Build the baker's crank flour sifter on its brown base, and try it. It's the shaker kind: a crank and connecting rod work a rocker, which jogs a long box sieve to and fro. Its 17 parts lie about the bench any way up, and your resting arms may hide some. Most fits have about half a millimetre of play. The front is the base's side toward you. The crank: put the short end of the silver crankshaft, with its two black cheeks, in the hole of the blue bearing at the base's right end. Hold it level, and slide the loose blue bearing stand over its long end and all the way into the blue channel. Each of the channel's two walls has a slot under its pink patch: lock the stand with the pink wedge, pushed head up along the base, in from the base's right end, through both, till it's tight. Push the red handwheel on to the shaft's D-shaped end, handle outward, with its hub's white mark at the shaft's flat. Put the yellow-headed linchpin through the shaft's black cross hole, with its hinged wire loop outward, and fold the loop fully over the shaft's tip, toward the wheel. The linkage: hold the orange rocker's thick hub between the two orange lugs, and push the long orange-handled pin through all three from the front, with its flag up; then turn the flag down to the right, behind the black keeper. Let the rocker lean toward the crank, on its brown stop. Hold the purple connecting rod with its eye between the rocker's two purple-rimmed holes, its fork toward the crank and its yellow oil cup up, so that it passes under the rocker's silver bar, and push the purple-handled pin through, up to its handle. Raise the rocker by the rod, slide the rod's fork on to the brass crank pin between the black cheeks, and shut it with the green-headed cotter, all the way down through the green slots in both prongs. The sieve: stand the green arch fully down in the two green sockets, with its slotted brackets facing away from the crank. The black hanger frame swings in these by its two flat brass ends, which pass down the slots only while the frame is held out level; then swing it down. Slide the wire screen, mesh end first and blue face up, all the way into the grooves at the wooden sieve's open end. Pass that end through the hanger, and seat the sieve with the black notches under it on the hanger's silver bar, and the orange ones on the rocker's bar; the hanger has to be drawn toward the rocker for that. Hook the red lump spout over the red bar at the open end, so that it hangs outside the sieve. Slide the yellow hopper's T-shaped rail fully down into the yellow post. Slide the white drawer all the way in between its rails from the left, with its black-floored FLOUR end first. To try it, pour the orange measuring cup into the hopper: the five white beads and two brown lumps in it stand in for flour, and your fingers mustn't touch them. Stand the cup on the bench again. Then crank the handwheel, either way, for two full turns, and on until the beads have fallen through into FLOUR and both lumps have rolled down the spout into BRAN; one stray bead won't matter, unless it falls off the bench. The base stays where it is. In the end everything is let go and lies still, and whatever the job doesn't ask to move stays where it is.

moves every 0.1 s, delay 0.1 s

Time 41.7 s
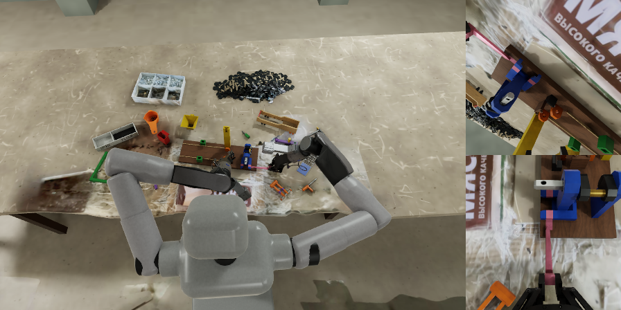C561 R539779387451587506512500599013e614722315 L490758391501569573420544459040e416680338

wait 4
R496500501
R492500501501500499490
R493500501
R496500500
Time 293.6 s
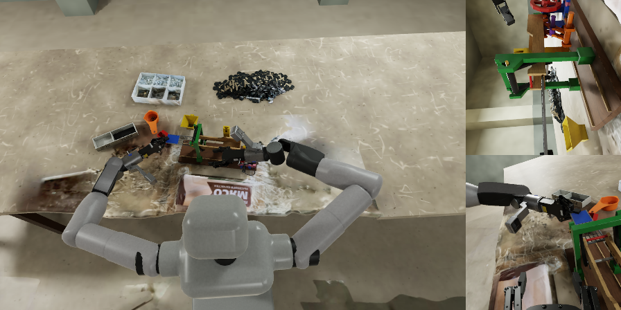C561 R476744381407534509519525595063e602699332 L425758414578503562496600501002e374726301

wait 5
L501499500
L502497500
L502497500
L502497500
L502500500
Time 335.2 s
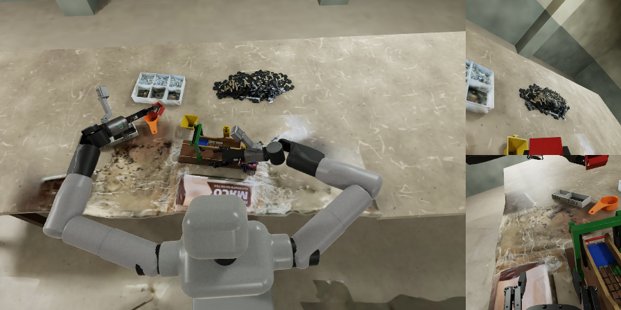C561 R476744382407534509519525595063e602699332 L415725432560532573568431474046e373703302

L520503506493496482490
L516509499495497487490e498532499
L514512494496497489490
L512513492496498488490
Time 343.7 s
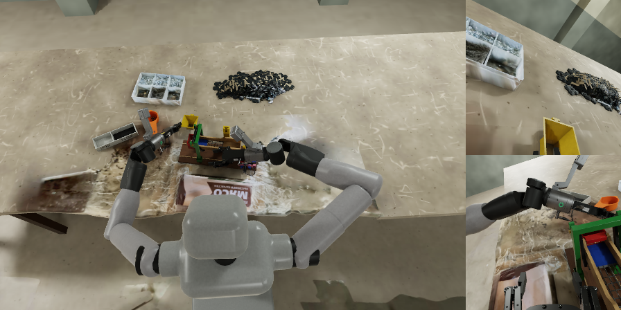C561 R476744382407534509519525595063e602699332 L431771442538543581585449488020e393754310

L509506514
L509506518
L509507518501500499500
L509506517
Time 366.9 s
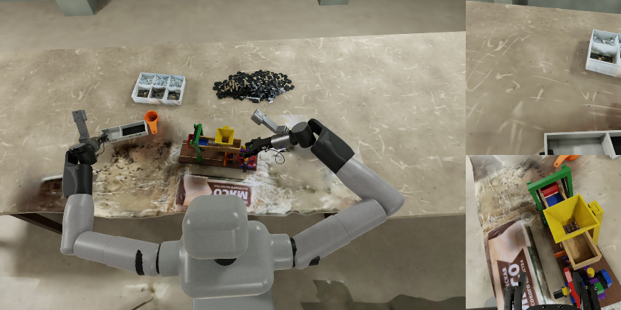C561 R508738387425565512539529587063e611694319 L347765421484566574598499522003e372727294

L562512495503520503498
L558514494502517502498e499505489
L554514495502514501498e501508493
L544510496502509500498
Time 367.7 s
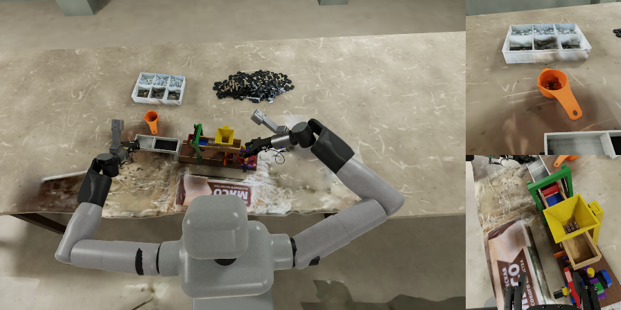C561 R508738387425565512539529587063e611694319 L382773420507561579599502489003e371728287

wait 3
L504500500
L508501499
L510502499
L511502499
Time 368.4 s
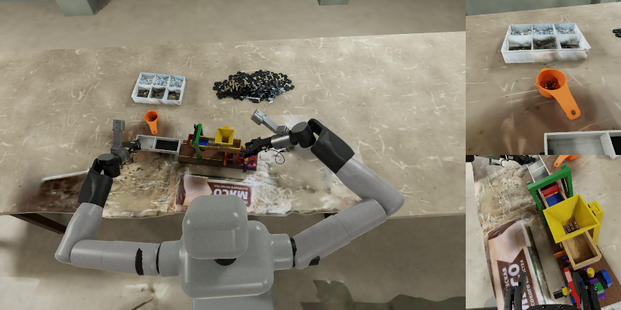C561 R508738387425565512539529587063e611694319 L383773420507561579599502489003e371728287

L511502500
L511502500500501499498
L507501500
L503500500
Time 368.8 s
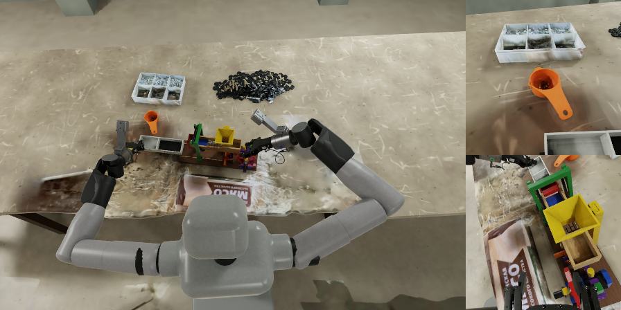C561 R508738387425565512539529587063e611694319 L387774420508561579599502489003e371729287

hold
hold
hold
hold
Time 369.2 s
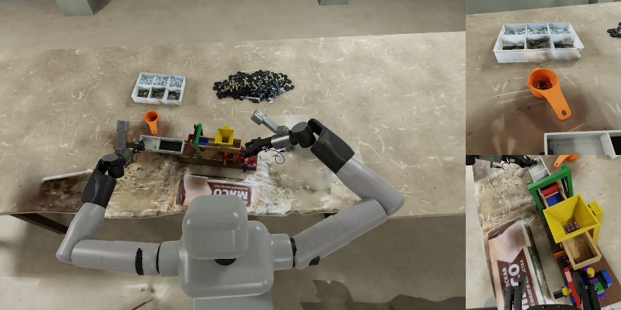C561 R508738387425565512539529587063e611694319 L387774420508561579599502488003e371729287

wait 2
L502502500
L504505499
L505507499
L505507499
L506505497
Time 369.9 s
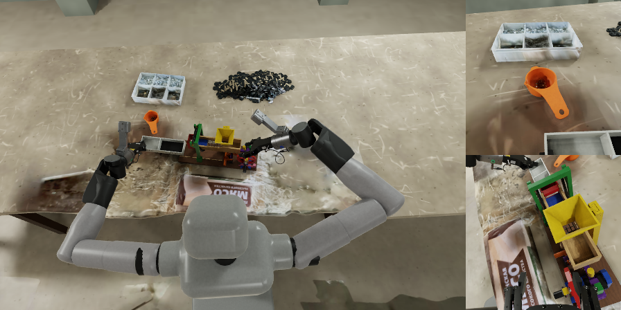C561 R508738387425565512539529587063e611694319 L389775419508561579599502489003e371730287

L506502496
L506502496499500500498
L505501496498500500498
L507502497495500501498
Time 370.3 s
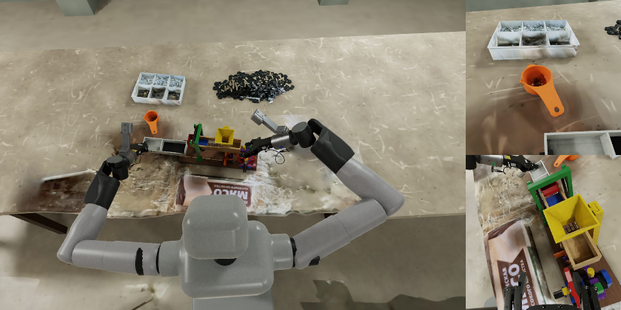C561 R508738387425565512539529587063e611694319 L391776418508562578599501489003e371730288

L510503499493500501498
L512503500493501500498
L510504500493501500498
L509503500495500500498
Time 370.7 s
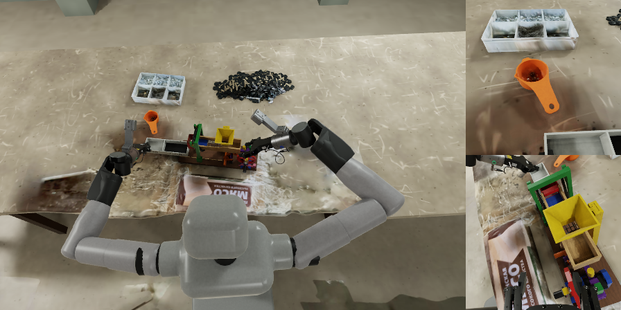C561 R508738387425565512539529587063e611694319 L394777418507568573599502489003e372732291

L510502500
L509501500
L508500501
L510500500
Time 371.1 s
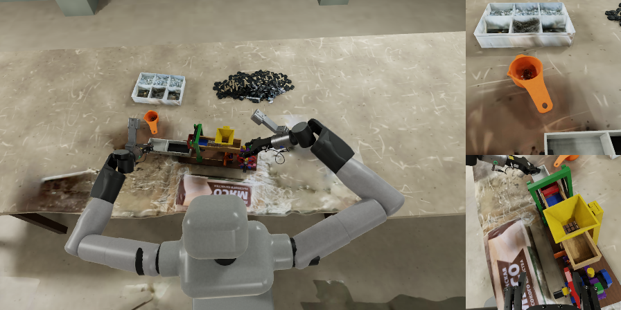C561 R508738387425565512539529587063e611694319 L397778418507571570599501489003e374734293

L511500499
L508500499
L506500499
L507500499
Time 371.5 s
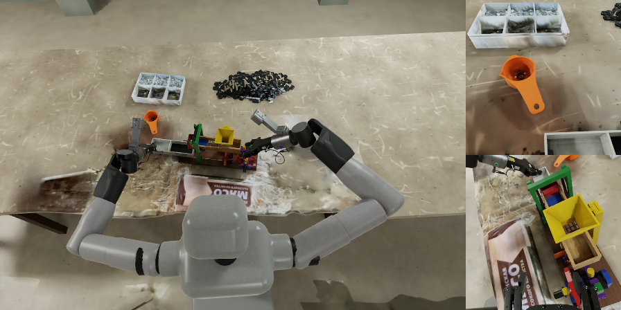C561 R508738387425565512539529587063e611694319 L400778418507571570599501489003e374735294

L509500499
L508500499
L506500499
L505501500
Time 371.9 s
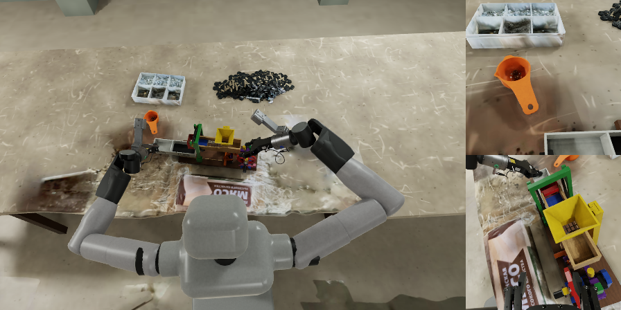C561 R508738387425565512539529587063e611694319 L403777417507571570599501489003e375736294

L505501500
L505500499
L505500499
L504500500
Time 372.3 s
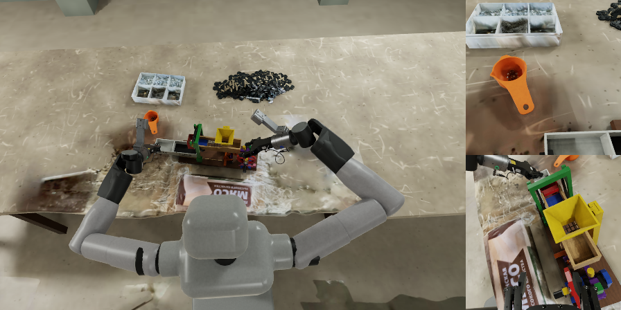C561 R508738387425565512539529587063e611694319 L405778417507571570599501489003e375736295

L504501500
L504500499
L503500499
L503500500
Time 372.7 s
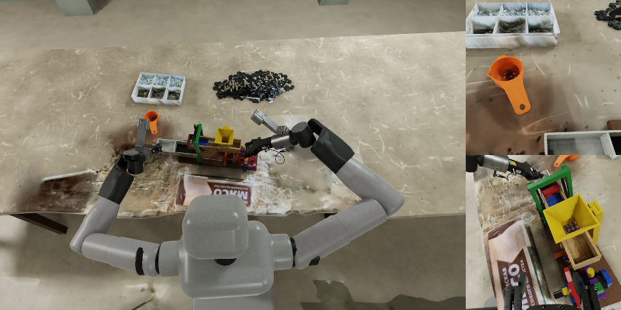C561 R508738387425565512539529587063e611694319 L407778417507571570599501489003e375737295

L504500500
L505500500e499496501
L504500500e498496500
L502499500
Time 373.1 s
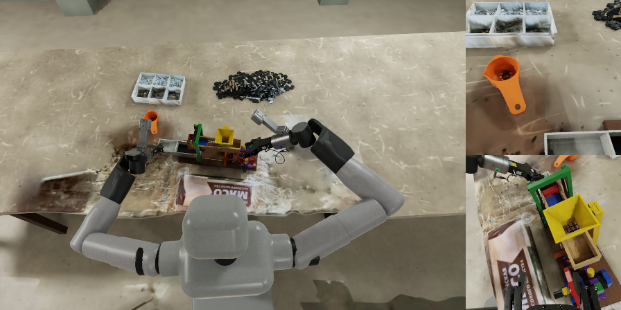C561 R508738387425565512539529587063e611694319 L409778417507571570599500489003e375737296

hold
hold
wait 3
L506500499
L512500498
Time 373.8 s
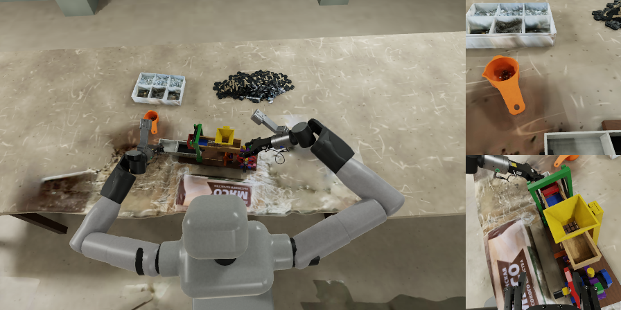C561 R508738387425565512539529587063e611694319 L409778417507571570599501489003e375737296

L517500498
L516501498
L516501497
L516501497
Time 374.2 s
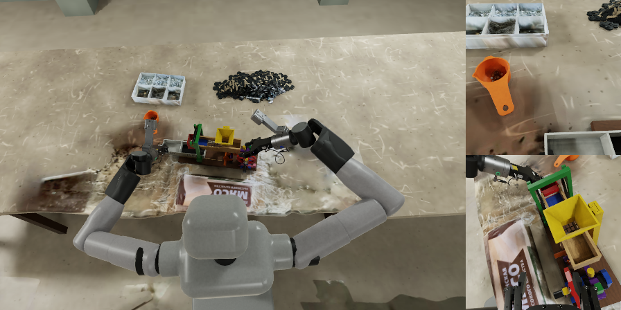C561 R508738387425565512539529587063e611694319 L414777416507571570599501489003e376738297

L516501498
L515501498
L515501498
L515500498
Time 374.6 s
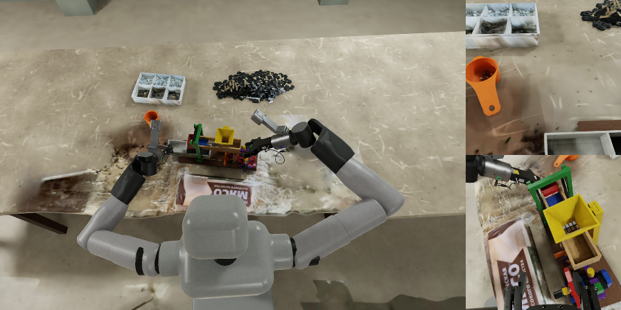C561 R508738387425565512539529587063e611694319 L421778416507571570599501489003e378741299

L515500498
L514500498
L513500498
L511500498
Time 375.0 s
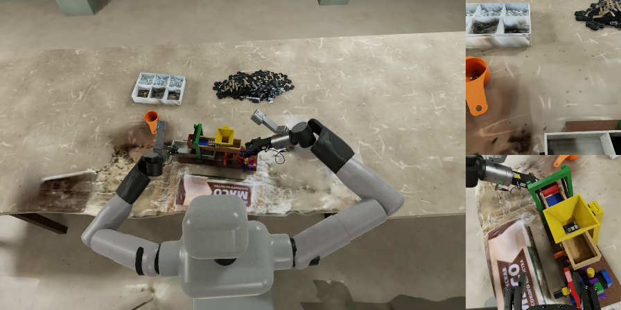C561 R508738387425565512539529587063e611694319 L426778415507571570599501489003e380743301

L510500499
L507500499
L507500499
L506500499
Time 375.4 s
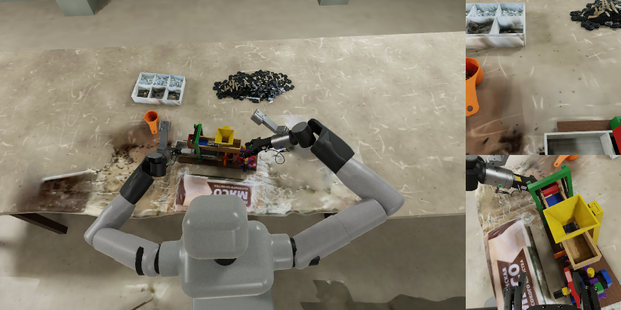C561 R508738387425565512539529587063e611694319 L430778414507571570599501489003e381744303

L507500499
L507500499
L506500499
L506500499500500499498e499498502
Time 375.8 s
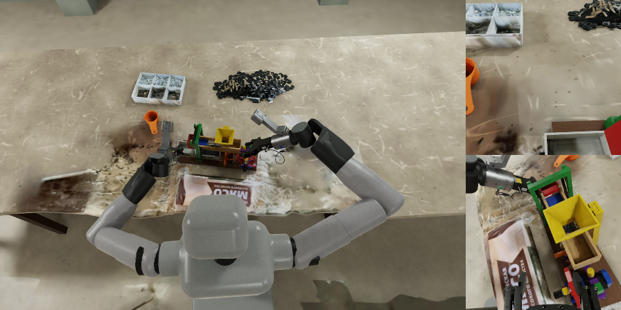C561 R508738387425565512539529587063e611694319 L432778414507571570599501489003e382745303

L505500500
L503500500
L503500500
L504500500
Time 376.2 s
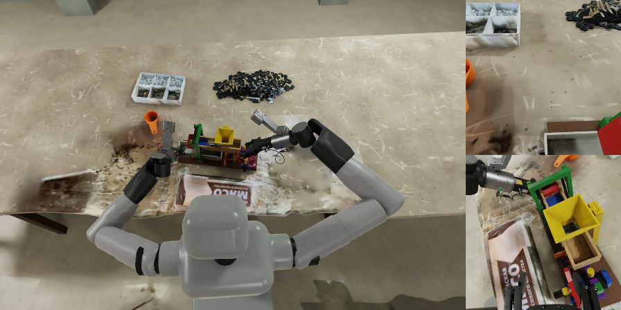C561 R508738387425565512539529587063e611694319 L434778414507571570599500489003e383745304

L504500499
L504500499
L504500500
L505500500
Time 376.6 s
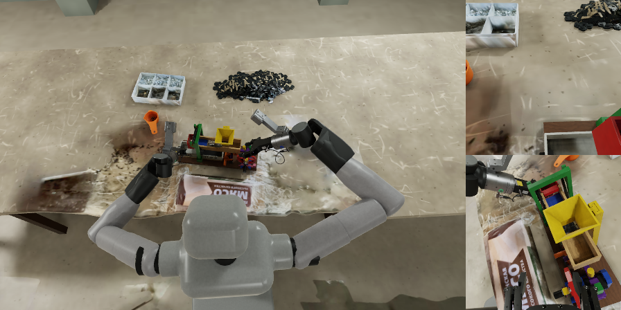C561 R508738387425565512539529587063e611694319 L435778414507571570599500489003e383745305

L504500499
L504500499
L503500500
L503500500
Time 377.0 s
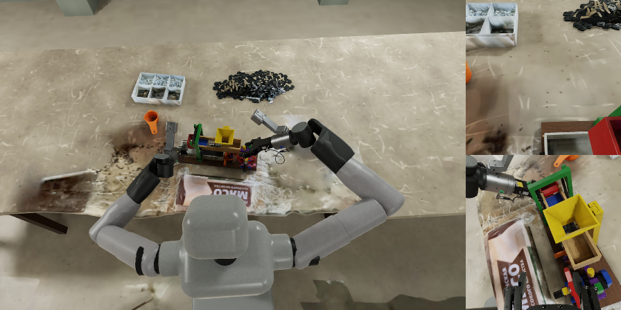C561 R508738387425565512539529587063e611694319 L436778414507571570599501490003e384746305

L503500500
L503500500
L503500500
L503500499
L503501499
L503501499
L503500499
L503500499
L503501499
L503501499
L503500499
L501500500500500500516
L500500500500500500516
L500499499500500500513
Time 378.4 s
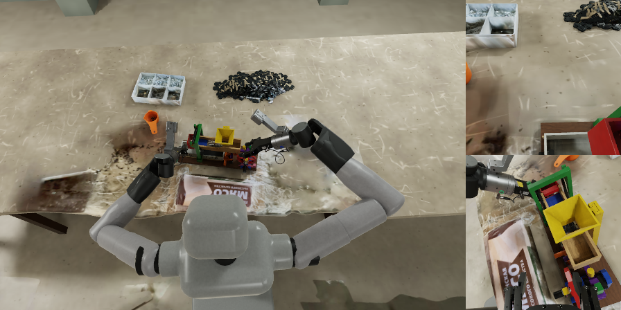C561 R508738387425565512539529587063e611694319 L437778414507571571599500490010e384746306

L498499498
L497496495
L496493493
L496490489
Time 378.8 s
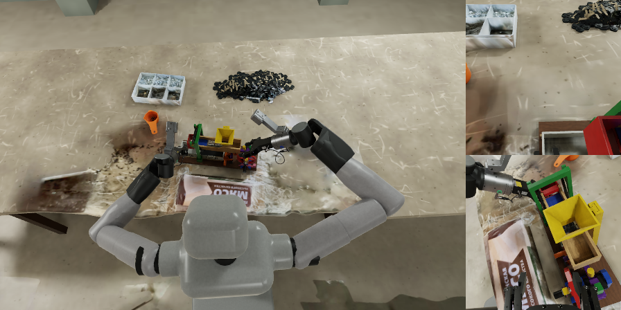C561 R508738387425565512539529587063e611694319 L437776413507570571599500490018e383745305

L495488487
L495487486
L495486485
L496492491
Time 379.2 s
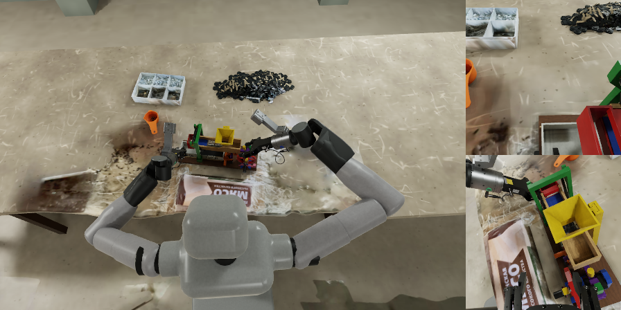C561 R508738387425565512539529587063e611694319 L437771407507571571599500490018e381744303

L496498497
L497502499
L497501499
L498501499
L498501500
L498502500
L498502500
L497502500
L497502500
L497502500
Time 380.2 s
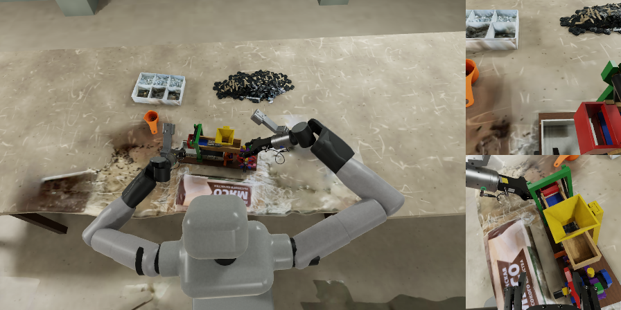C561 R508738387425565512539529587063e611694319 L437769406507570571599500490018e380743302

L497502500
L497502500
L498501499
hold
hold
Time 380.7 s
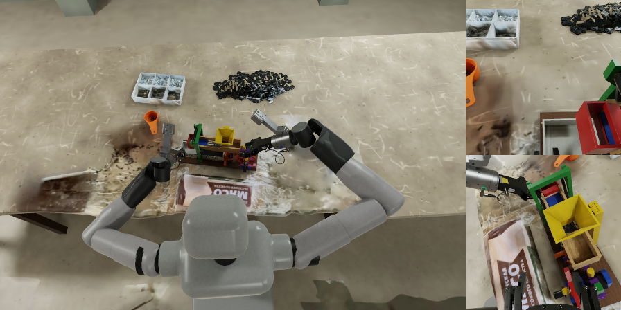C561 R508738387425565512539529587063e611694319 L436770406507570571599500490018e380743302

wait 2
L499499499502500500496
L499498498504500499500
L499500498505500499500
L499502499505500499500
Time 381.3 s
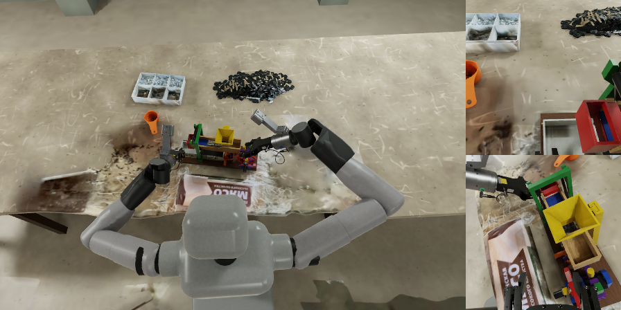C561 R508738387425565512539529587063e611694319 L436769406507568573599500490015e379742300

L500502499
hold
hold
hold
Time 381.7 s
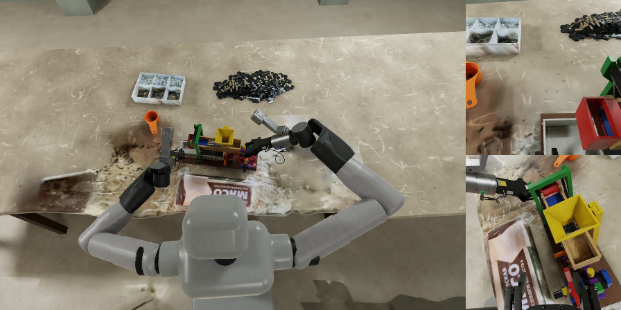C561 R508738387425565512539529587063e611694319 L435769405508565575599500490015e379742298

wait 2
L500504504499500500500
L501508509
L502512513497500500500
L503513514497500500500
L503511513498500500500
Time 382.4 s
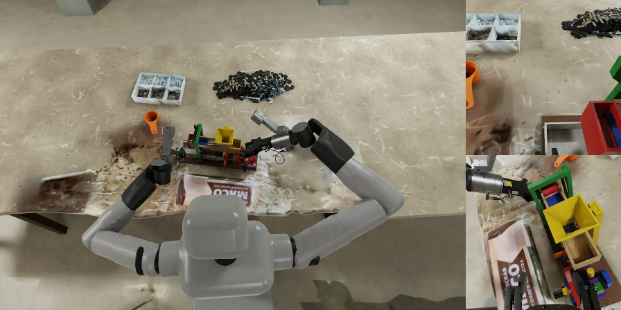C561 R508738387425565512539529587063e611694319 L435773409507567574600500490015e380744300

L502510511498500501500
L502507509
L502506508498500500500
L501503504
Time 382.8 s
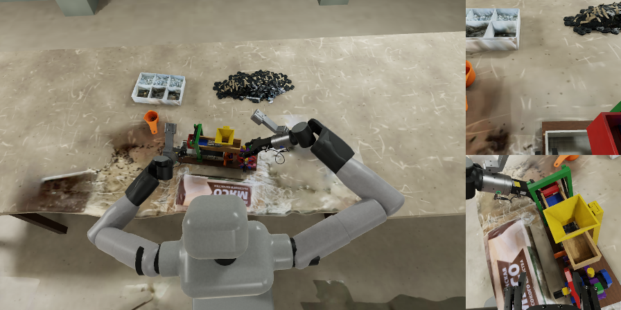C561 R508738387425565512539529587063e611694319 L436776413507569572600501490015e383746304

L501501502
L501500500500500500486
L501500500500500500486
L501500500500500500494
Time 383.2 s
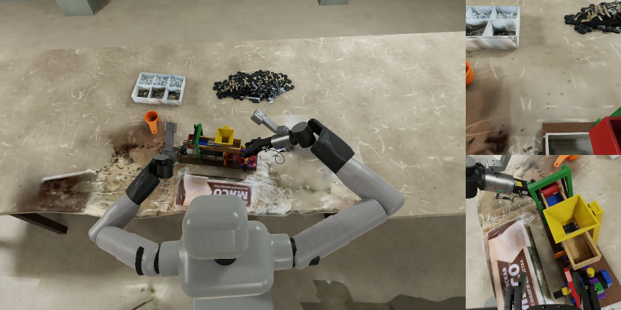C561 R508738387425565512539529587063e611694319 L436777414507569572600500491005e383746305

hold
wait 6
L500500499502500500498
L499499499504501499498
L498499498505501499498
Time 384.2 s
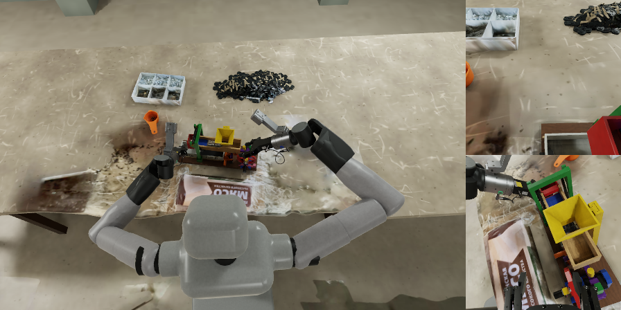C561 R508738387425565512539529587063e611694319 L436777414507568573600500490003e383746304

L498499497504501500498
L498500497
L498501498499500501498
L498502499497500501498
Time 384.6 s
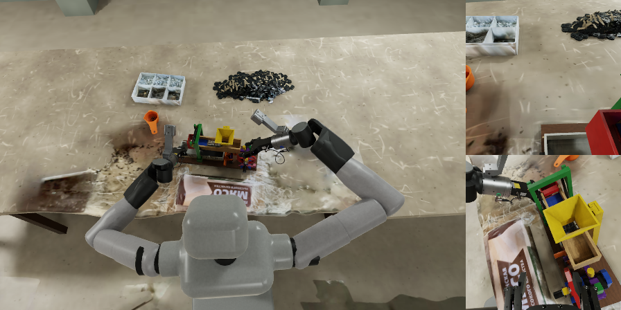C561 R508738387425565512539529587063e611694319 L436776413508565576599500489003e382745302

L499503500495500501498
L499503500495500501498
L499503500495500501498
L500502500497500501498
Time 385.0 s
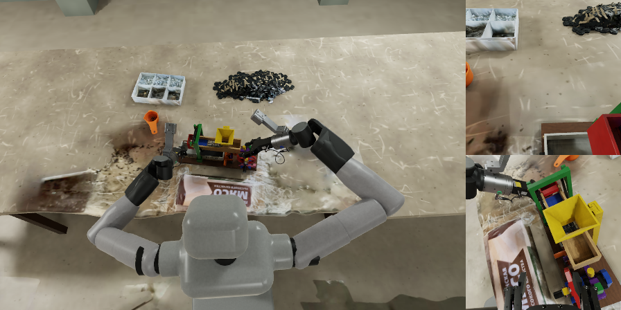C561 R508738387425565512539529587063e611694319 L436777413508569572599500489003e383746304

L500501501
L501502501
L501502501499499501498
L501501500
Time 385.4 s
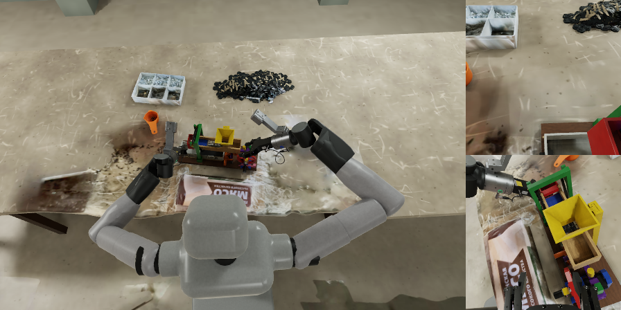C561 R508738387425565512539529587063e611694319 L436777414507570571599500490003e384746305

hold
L501502500
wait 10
L500501500500500500516
L500500500500500500516
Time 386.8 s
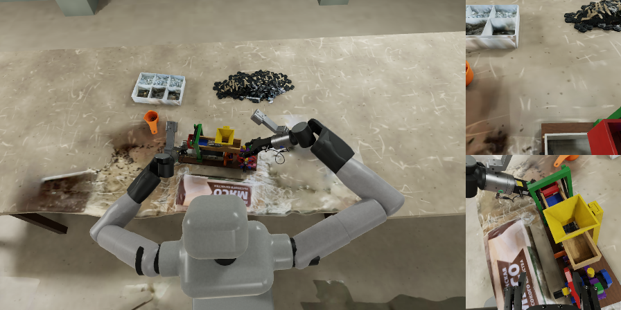C561 R508738387425565512539529587063e611694319 L436777414506570571600501491004e384746306

L500499499500500500513
L499498498
L499495495
L497492493
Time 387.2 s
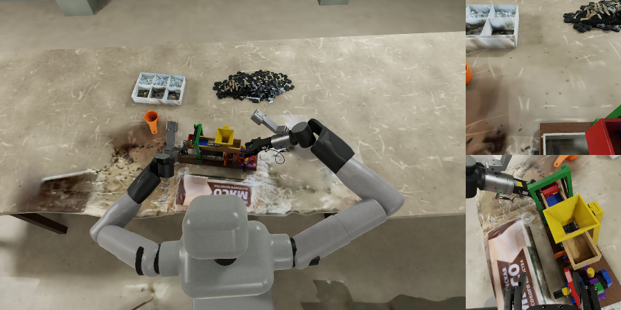C561 R508738387425565512539529587063e611694319 L437776413506570571600501491018e384746306

L497489489
L496487487
L497485485
L496485485
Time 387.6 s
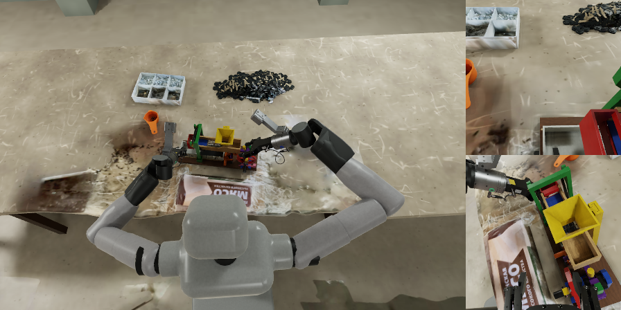C561 R508738387425565512539529587063e611694319 L436772409506570571600500491018e382744304

L497491491
L498497497
hold
hold
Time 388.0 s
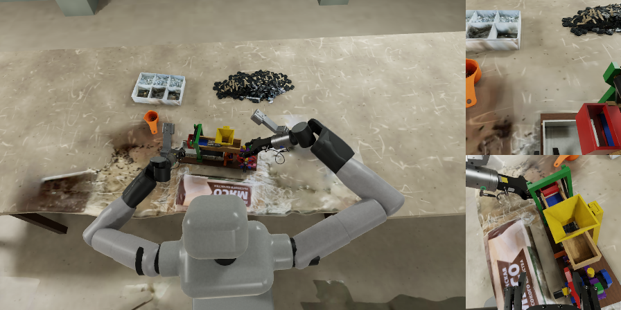C561 R508738387425565512539529587063e611694319 L436769406506570571600501491018e380743302

hold
L497492498500504503500
L495484497500507506500
L491480501500512510500
L490483503500517514500
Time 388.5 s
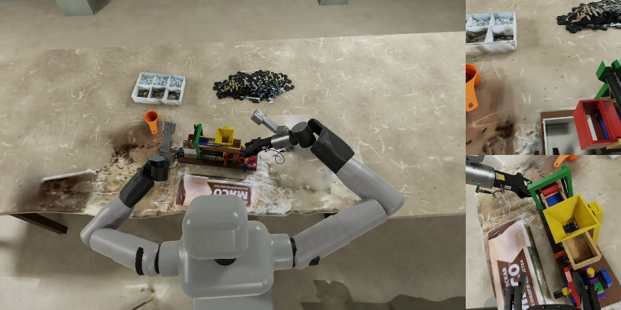C561 R508738387425565512539529587063e611694319 L435766405508572569598506482018e379740302

L485487506500517515510e489472501
L487490505499516514510e489470501
L485491506500514513506
L488493506500514512500
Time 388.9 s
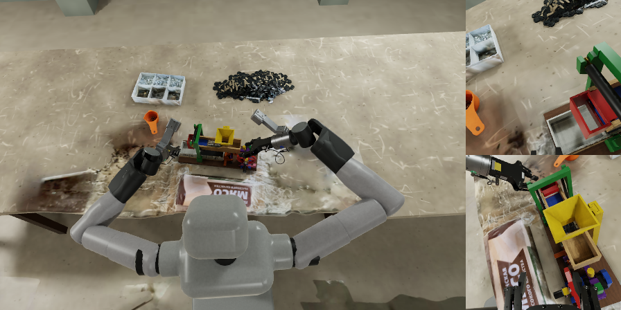C561 R508738387425565512539529587063e611694319 L432761406511574566587525458027e375731302

L489496505499513512500
L489495505499513511500
L489494506499514512500e495468501
L487494507500515513500e496469501
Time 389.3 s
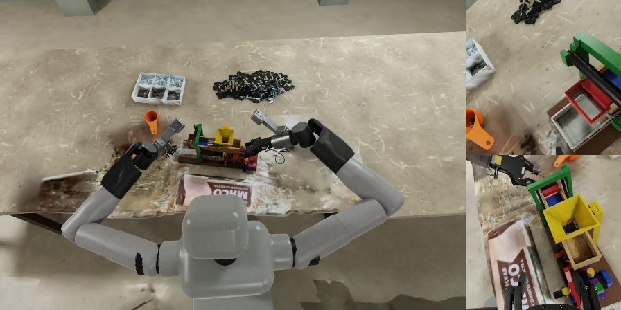C561 R508738387425565512539529587063e611694319 L429760408512577562571536440027e373722303

L486494508500517515500
L485495509499519517500
L485495510499521518510
L485495511499522518510
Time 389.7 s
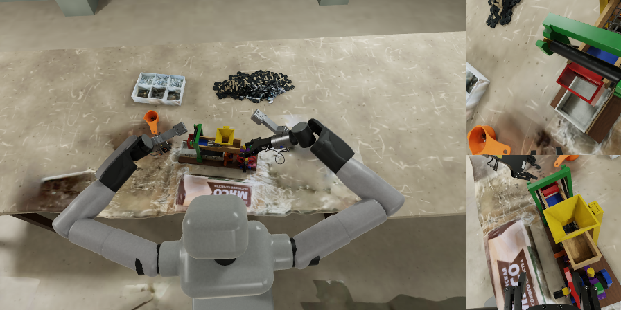C561 R508738387425565512539529587063e611694319 L424759410511581557543548423028e373712304

L484496511499522518507
L485496512499522518500
L485497512499522518500
L485498512499522518500
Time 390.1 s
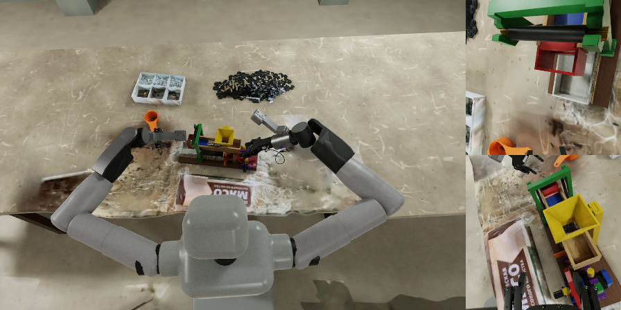C561 R508738387425565512539529587063e611694319 L418758414508585552501552415036e375706308

L485499512499522518500
L486500512499522518500
L486500512499522518500
L486501513499522519500
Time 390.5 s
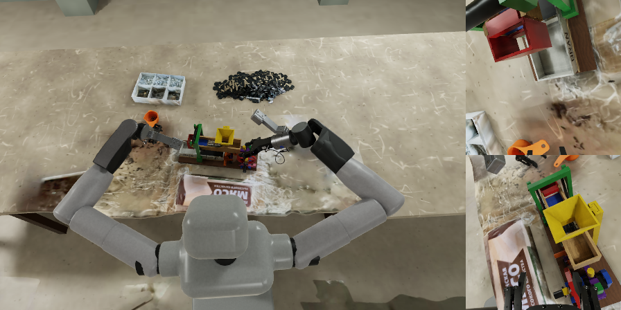C561 R508738387425565512539529587063e611694319 L413758418502588548459545420036e377703312

L485502513499522519500
L486503513499522518500
L486504514499522518510
L486506515499522518510
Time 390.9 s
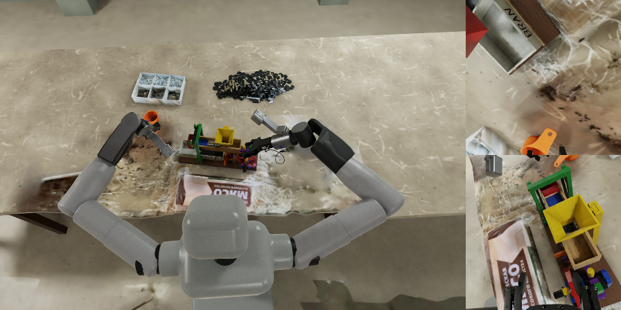C561 R508738387425565512539529587063e611694319 L407760423494588547425527439038e381701317

L486508516499521517506
L486510515499520516500
L489514514499514512500
L491518513499509508500
